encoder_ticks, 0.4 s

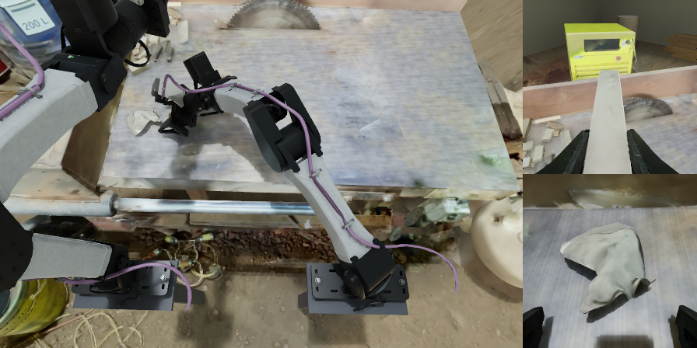R joints 38 157 122 -11 -45 -35, 427 230 25, -5 86 -51, 100 4 -3, 89. L joints -10 83 63 14 6 0, 467 151 365, 96 -27 -11, -27 -96 0, 23. Camera -63 -41 726, 41 0 -91, 2 -100 0
2476,3836,3436,1920,1532,1646,89,1939,2992,2765,2202,2112,2053,23

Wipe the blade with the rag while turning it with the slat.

2502,3908,3545,1914,1546,1668,89,1939,2992,2765,2202,2112,2053,0
